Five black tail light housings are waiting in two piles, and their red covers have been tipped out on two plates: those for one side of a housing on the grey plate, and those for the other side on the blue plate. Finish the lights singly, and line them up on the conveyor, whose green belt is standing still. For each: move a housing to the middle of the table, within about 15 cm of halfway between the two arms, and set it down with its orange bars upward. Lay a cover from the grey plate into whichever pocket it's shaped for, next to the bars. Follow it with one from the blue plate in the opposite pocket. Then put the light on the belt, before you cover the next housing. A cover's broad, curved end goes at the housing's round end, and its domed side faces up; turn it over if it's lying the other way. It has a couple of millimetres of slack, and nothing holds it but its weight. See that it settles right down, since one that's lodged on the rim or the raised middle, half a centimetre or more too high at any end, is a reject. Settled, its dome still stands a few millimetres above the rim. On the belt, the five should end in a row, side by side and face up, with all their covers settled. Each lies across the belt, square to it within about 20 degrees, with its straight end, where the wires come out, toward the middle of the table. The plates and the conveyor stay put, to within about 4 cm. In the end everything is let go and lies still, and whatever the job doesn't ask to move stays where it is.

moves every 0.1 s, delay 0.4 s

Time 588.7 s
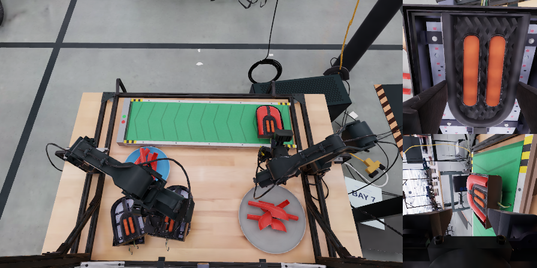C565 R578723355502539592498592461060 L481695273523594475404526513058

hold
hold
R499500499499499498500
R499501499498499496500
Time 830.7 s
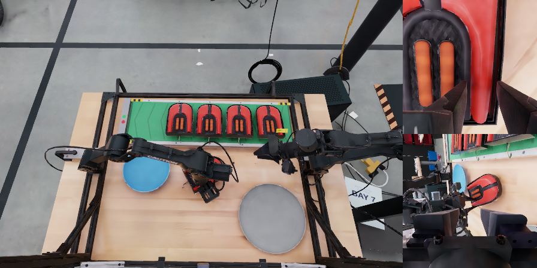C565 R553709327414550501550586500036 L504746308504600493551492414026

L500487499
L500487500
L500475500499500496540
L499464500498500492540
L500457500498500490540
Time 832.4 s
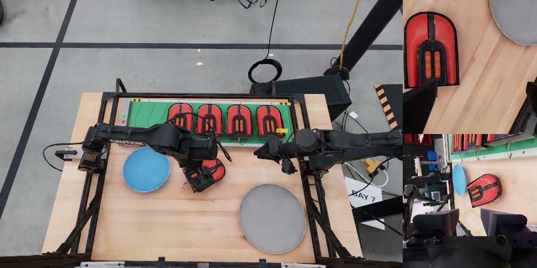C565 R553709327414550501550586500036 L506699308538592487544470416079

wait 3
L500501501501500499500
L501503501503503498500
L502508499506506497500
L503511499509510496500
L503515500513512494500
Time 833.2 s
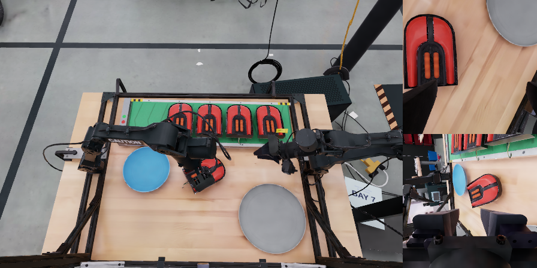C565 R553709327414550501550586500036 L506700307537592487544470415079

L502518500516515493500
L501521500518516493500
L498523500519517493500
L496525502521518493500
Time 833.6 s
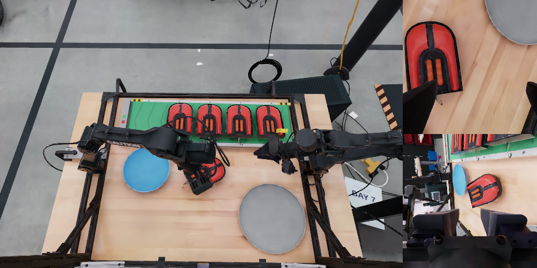C565 R553709327414550501550586500036 L506704307541591493532478408079

L493526503523519493500
L490526503523518494500
L486526503523517494500
L483525506524517495500
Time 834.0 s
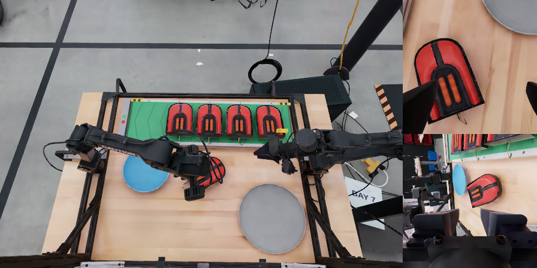C565 R553709327414550501550586500036 L506714307549587505507501400079

L481524507524516496500
L480522508522514497500
L479520508520512497500
L479518509518511498500
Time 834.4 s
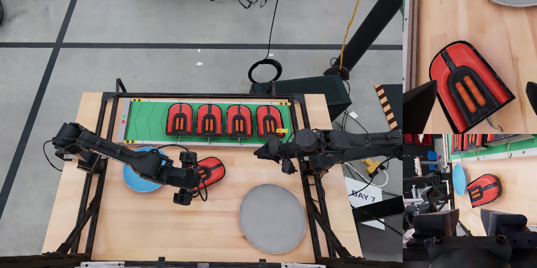C565 R553709327414550501550586500036 L500724309559579517483533407079

L481514508516509498500
L484511507513507498500
L488507506510504499500
L493504504506503499500
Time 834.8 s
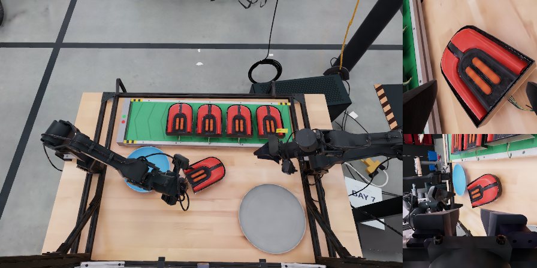C565 R553709327414550501550586500036 L492732312566570527468558425079

L497502502
hold
hold
hold
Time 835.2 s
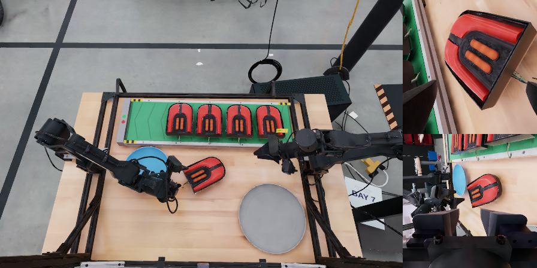C565 R553709327414550501550586500036 L487735315569565531464568437079

hold
L501501500503501500500
L506507497509504500500
L510514495517507500500
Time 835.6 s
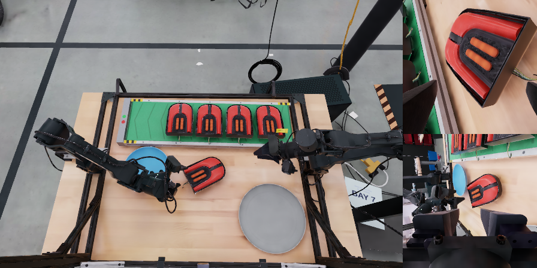C565 R553709327414550501550586500036 L487735315569565531464569437079

L511519494523509500500
L509519494524509500500
L506516495521508500500
L502511498514505500500
L501504499506502500500
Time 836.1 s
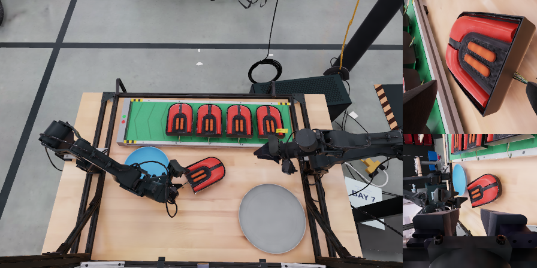C565 R553709327414550501550586500036 L490740313573558537459580455079

hold
hold
hold
hold
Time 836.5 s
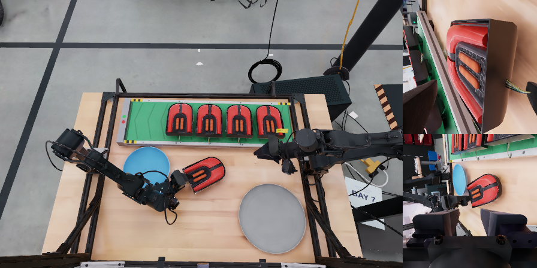C565 R553709327414550501550586500036 L491744312576550542456587476079

L504504502
L507508505
L509510506499500500500
L508505504
L507501503
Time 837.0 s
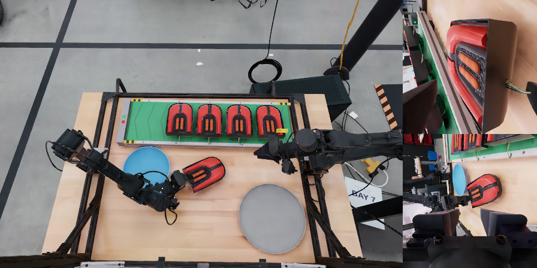C565 R553709327414550501550586500036 L492745312576550542456587476079

L507500504
L507500504
L507500503
L506500503
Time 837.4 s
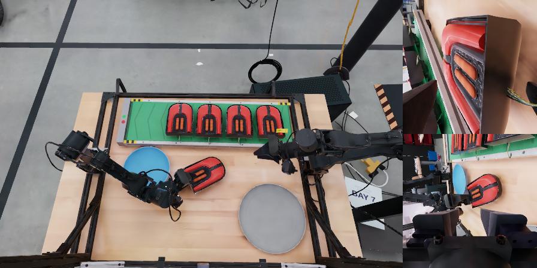C565 R553709327414550501550586500036 L495747314576550542456587475079

L504500502500500500460
L502500501500500500460
L500500500500500500460
L501499500500500499460
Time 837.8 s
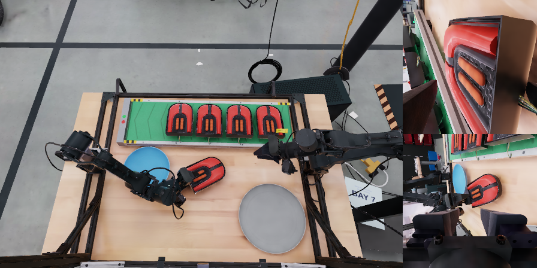C565 R553709327414550501550586500036 L497747316576550541456586475079

L500500500500500500461
L500500500500500500461
L500499500500500500461
L500495500500500498490
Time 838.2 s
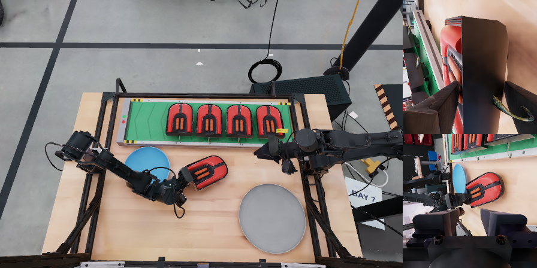C565 R553709327414550501550586500036 L498748316576550541456586476040

L500492501501500497490
L500490500502500497490
L500490500502500497490
L500480500502500497490
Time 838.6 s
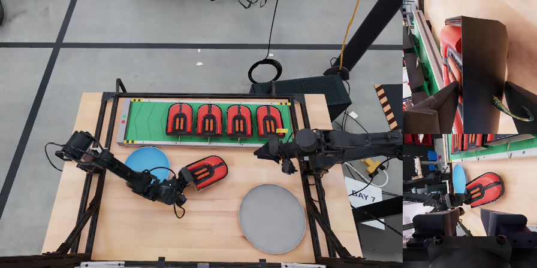C565 R553709327414550501550586500036 L498747316576550541456587475040

L499471500502500497490
L500465500
L500465500501500498490
L500465500501500497490
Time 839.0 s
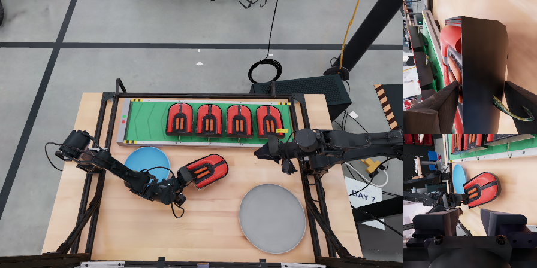C565 R553709327414550501550586500036 L498742316578546542460589478040

L499466500501500497490
L500479500
L500493500
hold
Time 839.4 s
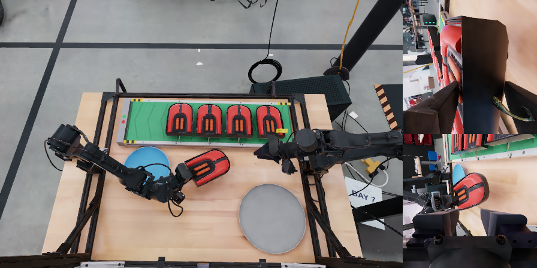C565 R553709327414550501550586500036 L498729316580542543463591479040

hold
L496498504500497500490
L492496508500495500490
L490495511500493500490
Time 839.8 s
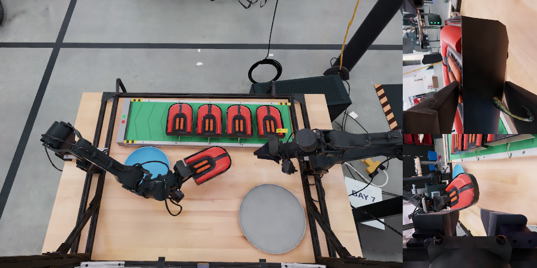C565 R553709327414550501550586500036 L498723316580541543464591480040

L490495511500494500490
L489495510500494500490
L489495510499494500490
L493498506499496500490
L494500507500496500490
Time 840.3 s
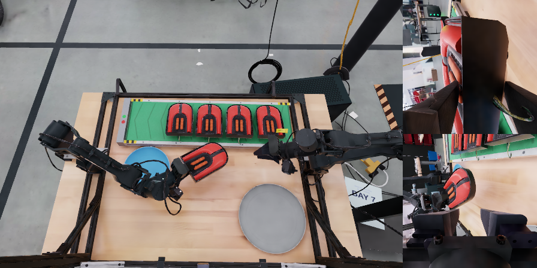C565 R553709327414550501550586500036 L495722319577541550466591478040

L492500509500495500490
L489500511500493500490
L488500511500493500490
L488500511500493500490
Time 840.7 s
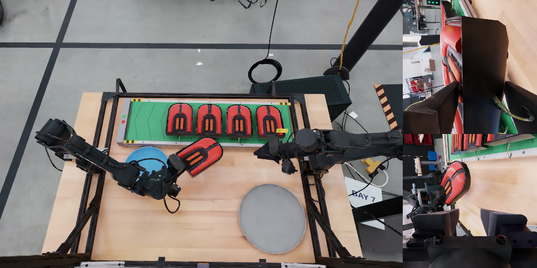C565 R553709327414550501550586500036 L492721322573541554467591475040

L490500510500494500490
L490500510500494500490
L490500510500494500490
L489501511500493500490
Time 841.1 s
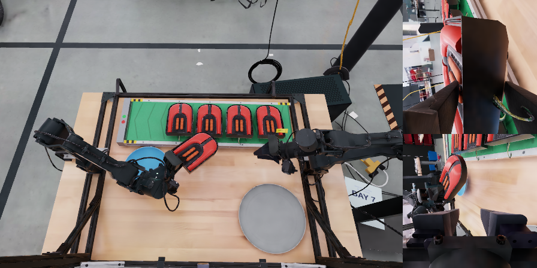C565 R553709327414550501550586500036 L487721327568541561470591472040

L489501511500493501490
L489500511500493500490
L490499510500494500490
L490499510501494500490
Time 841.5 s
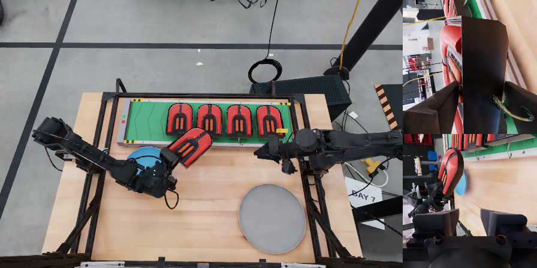C565 R553709327414550501550586500036 L483721331562541566472591470040

L489500511500494500490
L489500511500494500490
L489500511500494500490
L489500511500493500490
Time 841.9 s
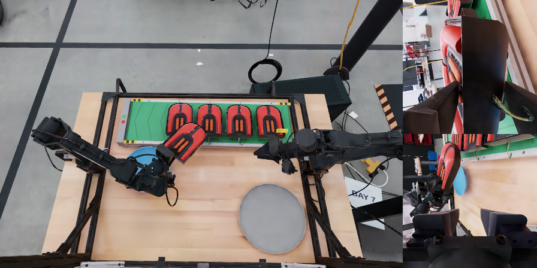C565 R553709327414550501550586500036 L479721335556541572474591468040

L490500510500494500490
L490500510500494500490
L489500510501494500490
L488500511500493500490
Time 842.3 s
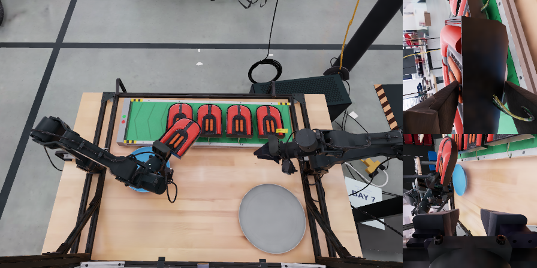C565 R553709327414550501550586500036 L475721339550541576477591466040

L489500511500493500490
L489500511500493500490
L490500509501494500490
L490500510500495500490
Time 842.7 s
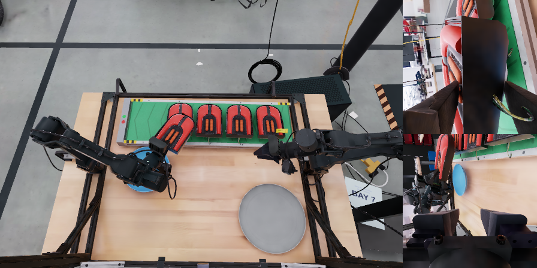C565 R553709327414550501550586500036 L470721343543541581480591464040

L490500510500494500490
L489500511500493501490
L488500511500493500490
L488500511500494500490
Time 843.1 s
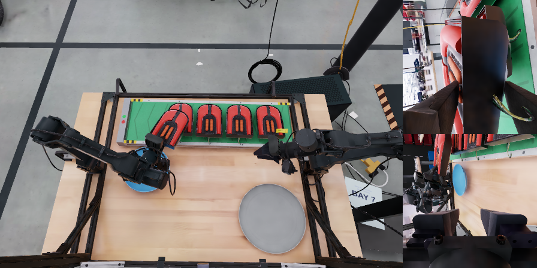C565 R553709327414550501550586500036 L466721347536541584484591463040

L490500510501494500490
L490500510501494501490
L489500510500494500490
L489500510500494500490
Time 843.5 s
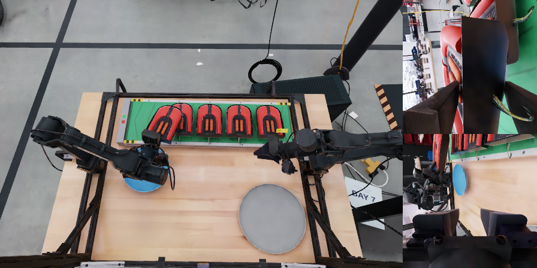C565 R553709327414550501550586500036 L462721352528541587487591461040

L489500511500493500490
L488501511500493500490
L490500509500494500490
L491505508500495501490
